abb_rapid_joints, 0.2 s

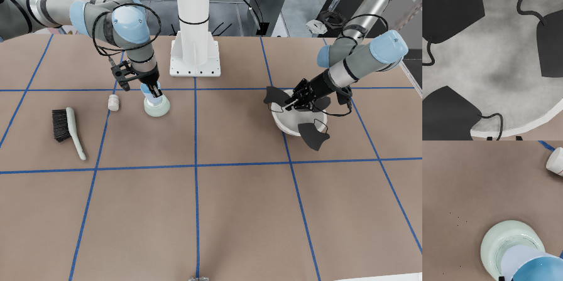R joints 27 -61 111 -104 112 129, 328 -167 121, -11 -6 -99, -87 -49 12, 6. L joints -50 -93 -101 -136 -139 -148, 407 366 141, -8 -41 -91, 98 -18 0, 29. Camera 803 5 703, -41 7 -91, 6 100 5
T_ROB_R: MoveAbsJ [27.2,-60.9,111.1,-104.2,112.5,128.7], vmax, fine, tool0;
T_ROB_R: g_MoveTo 5.6;
T_ROB_L: MoveAbsJ [-49.9,-93.4,-100.9,-135.7,-138.8,-147.6], vmax, fine, tool0;
T_ROB_L: g_MoveTo 29.2;

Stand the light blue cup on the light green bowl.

T_ROB_R: g_MoveTo 24.8;
T_ROB_L: g_MoveTo 29.7;
